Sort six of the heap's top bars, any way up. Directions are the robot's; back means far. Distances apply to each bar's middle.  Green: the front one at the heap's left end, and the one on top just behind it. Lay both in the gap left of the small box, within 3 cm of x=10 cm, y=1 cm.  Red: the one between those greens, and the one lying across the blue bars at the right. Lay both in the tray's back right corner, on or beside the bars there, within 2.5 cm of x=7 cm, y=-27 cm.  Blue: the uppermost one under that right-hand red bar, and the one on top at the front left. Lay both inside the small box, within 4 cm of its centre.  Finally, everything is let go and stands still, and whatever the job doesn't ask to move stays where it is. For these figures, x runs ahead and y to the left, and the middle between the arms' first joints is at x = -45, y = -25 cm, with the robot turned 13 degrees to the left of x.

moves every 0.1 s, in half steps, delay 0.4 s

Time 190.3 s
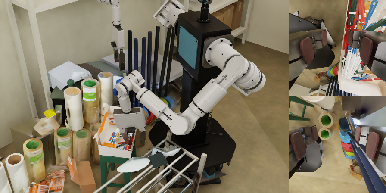C535 R461777745502600501468499595101e490645815 L492828608515596524401513510063e545747546

L499502502
L499504502
L497504501500500500508
L497504501
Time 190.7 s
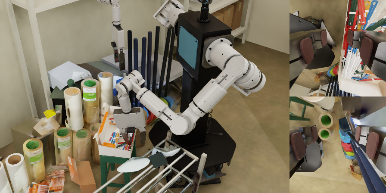C535 R461777745502600501468499595101e490645815 L492828608515596524401513510062e545747546

L500504500
L502504501500500500505
L500504500
L500504500
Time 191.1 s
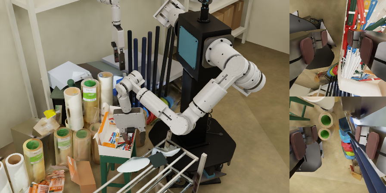C535 R461777745502600501468499595101e490645815 L491829608514596524401512510059e545747546

L500504500e500506511
L500504500500500500507e502508511
L501504503
L500504500
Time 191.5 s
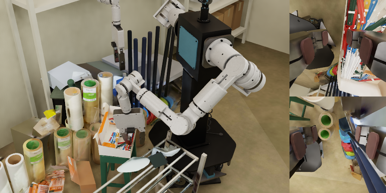C535 R461777745502600501468499595101e490645815 L491829609514596524401512510057e545748546

hold
hold
hold
hold
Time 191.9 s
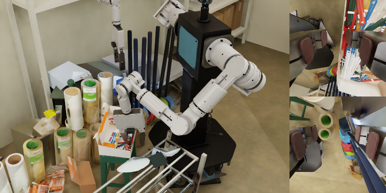C535 R461777745502600501468499595101e490645815 L491830609514596524401512510059e546749548

L500500500
hold
L500498500
L503498499
L503496499
hold
L501500504
L500500506
L500500506
L500500506
L501500504
L502500505
L502500505
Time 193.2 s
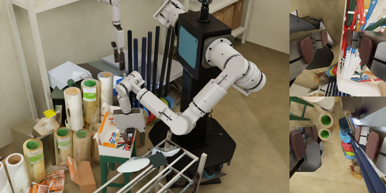C535 R461777745502600501468499595101e490645815 L491830609514596524401512510060e545749548

L501500504
L501500504
L501500504
L501500504
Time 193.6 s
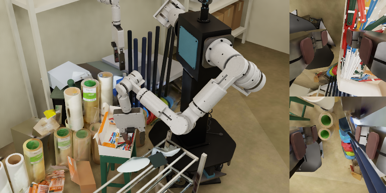C535 R461777745502600501468499595101e490645815 L491830610514596524401512510060e545749548

L501500504
L501500504
L502500505
L502502505
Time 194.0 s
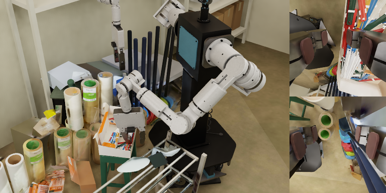C535 R461777745502600501468499595101e490645815 L491830610514596524401512510060e545749549

L501502504
hold
hold
hold
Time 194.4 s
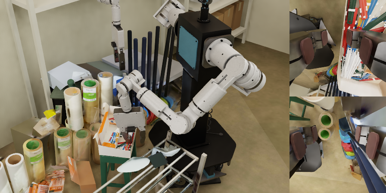C535 R461777745502600501468499595101e490645815 L491830611514596524401512510060e545749549

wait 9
L501496498
L501494496
L501496485
L503500474
L501500479
L500500494
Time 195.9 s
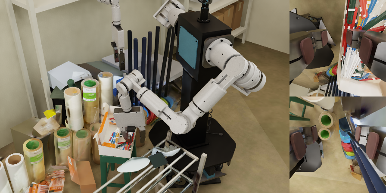C535 R461777745502600501468499595101e490645815 L491830612514596524401512510060e545749549

hold
hold
hold
hold
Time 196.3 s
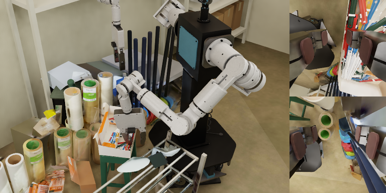C535 R461777745502600501468499595101e490645815 L492830609514596524401512510060e546749548

L500502500
L500504500
hold
L501502498
L499502497
L499500496
L499500496
L499500496
L498500495
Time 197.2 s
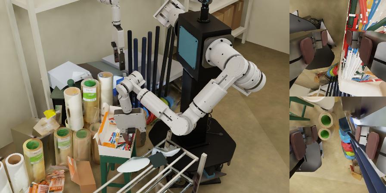C535 R461777745502600501468499595101e490645815 L492830609514596524401512510060e546749548

L498500495
L499502496
L499502496
hold
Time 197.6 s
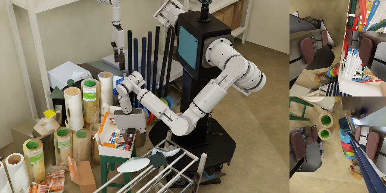C535 R461777745502600501468499595101e490645815 L492830608514596524401512510060e546749547

L499500496
L499502496
L499504497
L501502498
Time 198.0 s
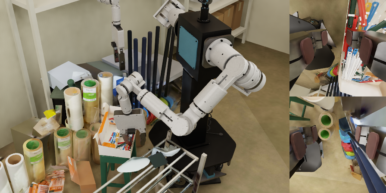C535 R461777745502600501468499595101e490645815 L492830607514596524401512511060e546749547

L499502496
L499500496
L500500494
L500500494
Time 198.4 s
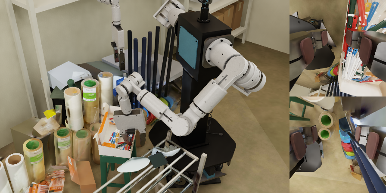C535 R461777745502600501468499595101e490645815 L492830607514596524401512511059e546749546

L499502496
L499502496
L499500496
L500500500
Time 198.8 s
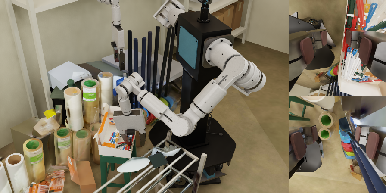C535 R461777745502600501468499595101e490645815 L491830607514596525401512511060e546749546

hold
hold
hold
L499490496
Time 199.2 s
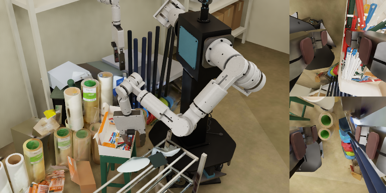C535 R461777745502600501468499595101e490645815 L491830607514596525401511511059e546749546

L500478494
L491484497
L484496498
L484500498
L486500497500500500507
L492504499
L498506499
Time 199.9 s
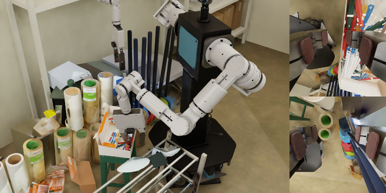C535 R461777745502600501468499595101e490645815 L491828606514596525401512511057e545748546

L499504504500498500508
L498502510
L499498515
L498494516500500500507
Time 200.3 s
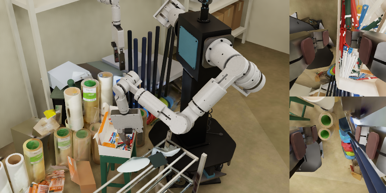C535 R461777745502600501468499595101e490645815 L488828606514596525401511512059e544746547

L498494510
hold
hold
L500500500500500500506
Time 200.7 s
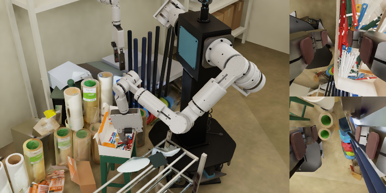C535 R461777745502600501468499595101e490645815 L488828608514596525401511510062e544746547

hold
hold
L500500500500500500507
hold
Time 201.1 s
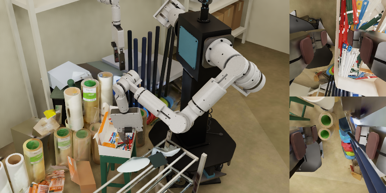C535 R461777745502600501468499595101e490645815 L488828608514596525401511510061e544746548

hold
L500500500500500500506
hold
hold
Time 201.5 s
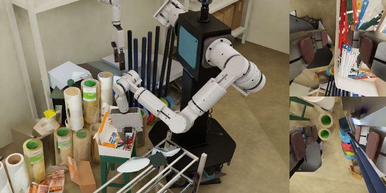C535 R461777745502600501468499595101e490645815 L488828608514596525401511510058e544746548

hold
L500500500500500500506
hold
hold
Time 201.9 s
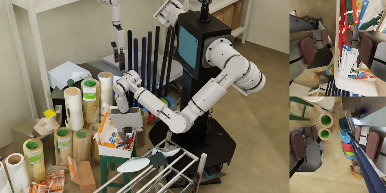C535 R461777745502600501468499595101e490645815 L488828608514596525401511510057e544746548

L500500500498500499508
hold
hold
hold
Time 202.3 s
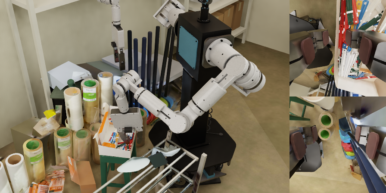C535 R461777745502600501468499595101e490645815 L488828608514596525401511510058e544746548

L500500500500500500505
hold
hold
L500500500500500500508
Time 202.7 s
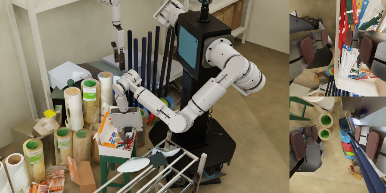C535 R461777745502600501468499595101e490645815 L488828608514596524401512511061e543746549

hold
hold
L500500500502500501505
hold
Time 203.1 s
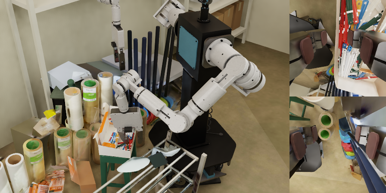C535 R461777745502600501468499595101e490645815 L488828608514596524401512511063e543746549

hold
hold
L500500500500500500508
hold
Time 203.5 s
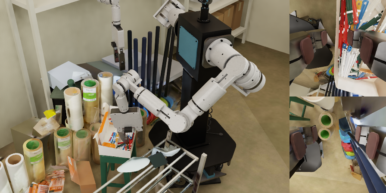C535 R461777745502600501468499595101e490645815 L488828608514596524401512510060e543746548

hold
L500500500500500500507
hold
hold
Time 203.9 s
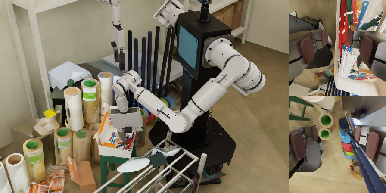C535 R461777745502600501468499595101e490645815 L488828608514596524401512510058e543746548

hold
L500500500500500500506
hold
hold
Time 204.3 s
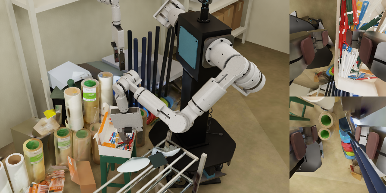C535 R461777745502600501468499595101e490645815 L488828608514596524401512510057e543746548

L500500500500500500508
hold
hold
hold
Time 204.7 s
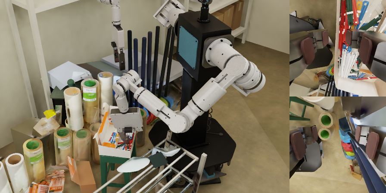C535 R461777745502600501468499595101e490645815 L488828608514596524401512510059e543746548

L500500500500500500505
hold
hold
L500500500500500500508
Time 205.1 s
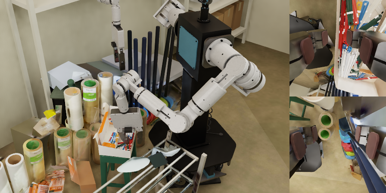C535 R461777745502600501468499595101e490645815 L488828608514596524401512510061e543746548

hold
hold
L500500500500500500506
hold
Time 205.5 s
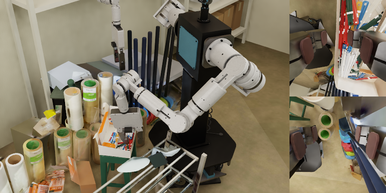C535 R461777745502600501468499595101e490645815 L488828608514596524401512510063e543746548

hold
hold
L502500501498500499507
L502502501
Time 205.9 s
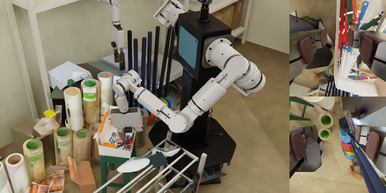C535 R461777745502600501468499595101e490645815 L488828608514596524401512510060e543746548

L501504498
L501504498502500501507
L502504501
L503504499
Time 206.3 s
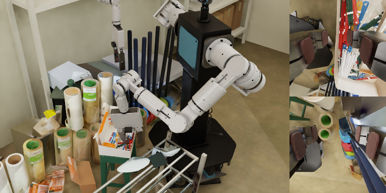C535 R461777745502600501468499595101e490645815 L488828608514596524401512510057e543746548

L502504501500500500505
L501504498498500499505
L501504498
L501504498
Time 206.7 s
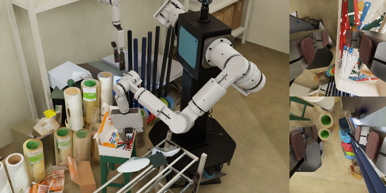C535 R461777745502600501468499595101e490645815 L489829608514596524401512510057e544747548

L501504498500500500507
L499502497
L499502496
L501502496500500500507
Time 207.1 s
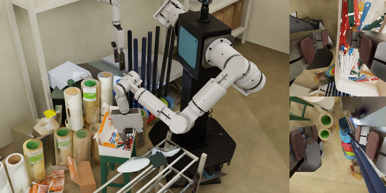C535 R461777745502600501468499595101e490645815 L489829607514596524401512510060e544747548

L499500496
hold
L501500496500500500505
L501500496
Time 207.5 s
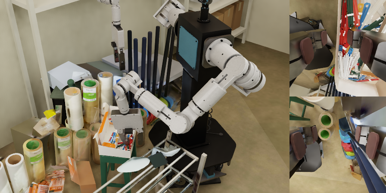C535 R461777745502600501468499595101e490645815 L488830607514596524401512511062e544747548

hold
L499500497
L499500496
L499500496
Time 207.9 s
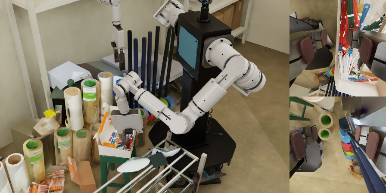C535 R461777745502600501468499595101e490645815 L488830607514596524401511511060e544747547

L499500496
L499500496500500500505
L500502494
L500502494
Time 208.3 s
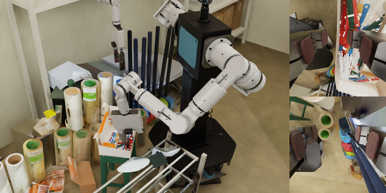C535 R461777745502600501468499595101e490645815 L488830607514596524401511512059e544747547

L500500494
L500500494501498498505
L500500494
L499500496
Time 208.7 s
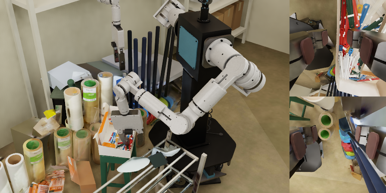C535 R461777745502600501468499595101e490645815 L488830606514596525401511513059e545747547

L500500500500500500500
hold
L500500500
L499500502
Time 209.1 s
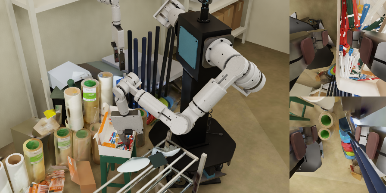C535 R461777745502600501468499595101e490645815 L488830606514596526401511513060e545747546

L499500502500498500507
hold
hold
hold
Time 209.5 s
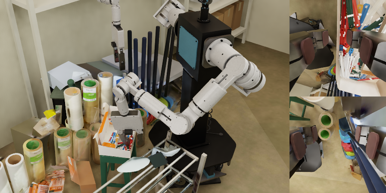C535 R461777745502600501468499595101e490645815 L488829606514596526401511513060e545747546

L500500500498500499505
hold
hold
L500500500500498500505
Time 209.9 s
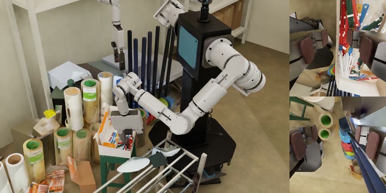C535 R461777745502600501468499595101e490645815 L488829606514596526401511513061e545747546

L500500500
hold
L499500497500500500506
hold
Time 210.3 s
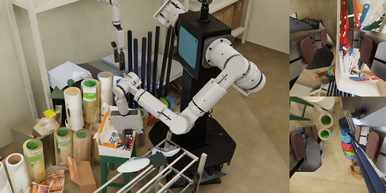C535 R461777745502600501468499595101e490645815 L488829607514596525401511512061e544747547

hold
hold
L501500498500500500506
hold
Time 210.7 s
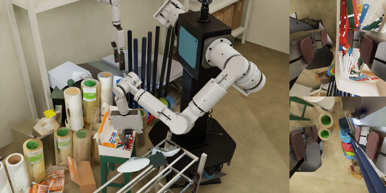C535 R461777745502600501468499595101e490645815 L488829606514596525401511513060e544747547

hold
L500500500500498500506
hold
hold
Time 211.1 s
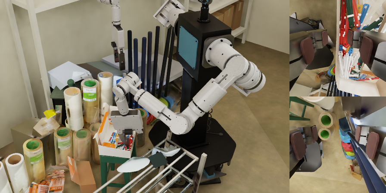C535 R461777745502600501468499595101e490645815 L488829606514596526401511513058e545747547

hold
L501500498498500499508
hold
hold
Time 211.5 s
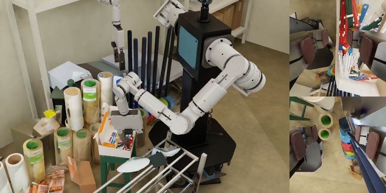C535 R461777745502600501468499595101e490645815 L488829606514596526401511513056e545747546

L500502500500498500508
hold
hold
hold
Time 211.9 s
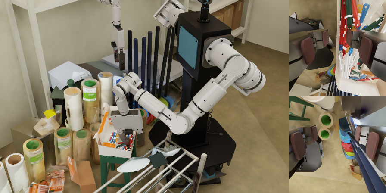C535 R461777745502600501468499595101e490645815 L488829606514596525401511513059e545747547

L500500500500500500506
L501500498
hold
L498500499500500500506
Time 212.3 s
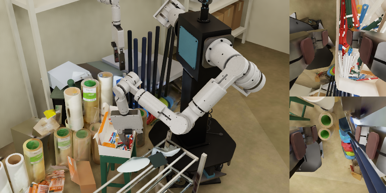C535 R461777745502600501468499595101e490645815 L488829606514596525401511512060e545747547

hold
hold
hold
hold
